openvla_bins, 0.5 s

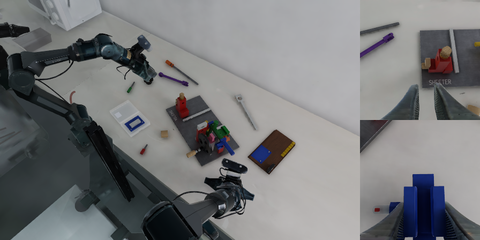R 176 235 858, 20 12 97, 93 30 -22, 34. L -109 -187 933, 59 22 78, 47 69 -55, 17. Camera 907, 0 -58 -81

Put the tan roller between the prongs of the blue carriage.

128 119 114 128 129 129 0 130 153 138 125 139 128 142
